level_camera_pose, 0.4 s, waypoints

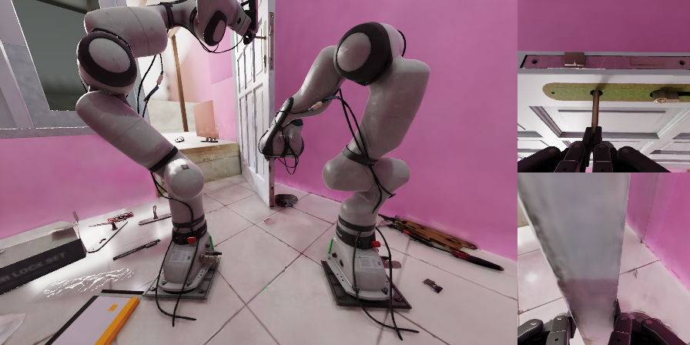R 68 212 994, -25 62 75, 95 0 31, 39. L -17 -411 981, 43 1 90, 0 100 -1, 7. Camera 537, -1 28 96, 100 2 0
R517553499475562575595500531039 L496397495543501590500600499007

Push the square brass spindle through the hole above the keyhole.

R517553497475562574595500532000 L497397496542501591500600499000
